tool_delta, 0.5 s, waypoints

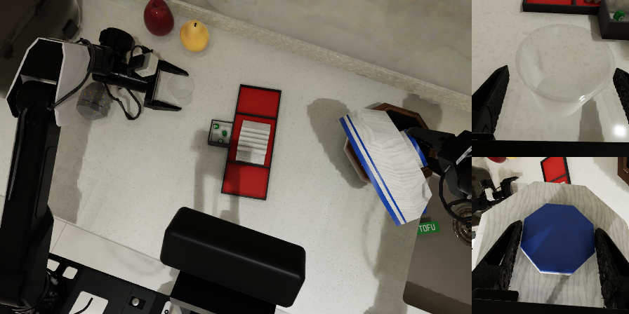R 286 492 156, -42 67 61, 57 72 -40, 62. L -128 747 384, 94 31 -13, -13 -1 -99, 89. Camera 781, 1 96 28, 100 -1 0

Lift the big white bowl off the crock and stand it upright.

R501497498501501499485 L573498455498500508501
